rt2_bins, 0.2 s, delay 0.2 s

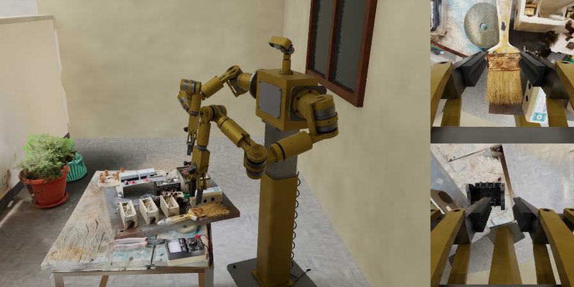R 385 -258 94, 12 -7 -99, -54 -84 0, 36. L 522 281 95, 14 2 -99, 13 -99 0, 53. Camera 937 1677 876, -32 -88 -34, -94 34 0

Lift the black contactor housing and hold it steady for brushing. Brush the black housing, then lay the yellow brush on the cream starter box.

0 129 128 122 128 128 128 158 135 128 120 128 128 128 109
